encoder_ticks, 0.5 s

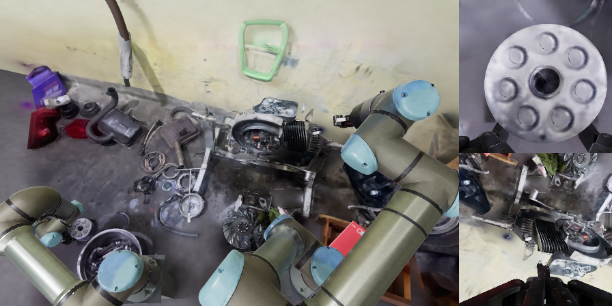R joints 46 -128 111 -96 -70 -42, 373 -364 909, 49 0 -87, -3 100 -2, 0. L joints 144 -2 75 -158 -99 -59, 287 863 24, 6 -15 -99, -92 -40 0, 81. Camera -114 -8 1547, 52 -1 -85, -1 -100 0
2566,595,3309,955,1246,1573,0,3683,2023,2899,247,925,1380,81

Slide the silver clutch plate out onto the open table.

2566,595,3309,955,1246,1573,0,3662,2015,2932,218,922,1360,80
